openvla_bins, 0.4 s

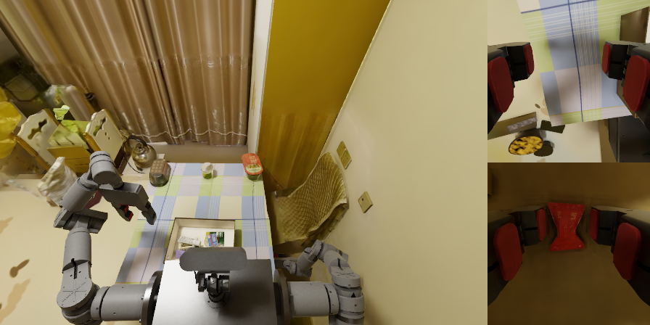R 253 716 1612, -3 30 95, 100 0 3, 71. L -523 286 1097, -3 67 75, 98 15 -10, 106. Camera 1695, 3 -66 -75

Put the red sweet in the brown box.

128 129 128 128 128 128 144 128 128 128 128 128 128 255
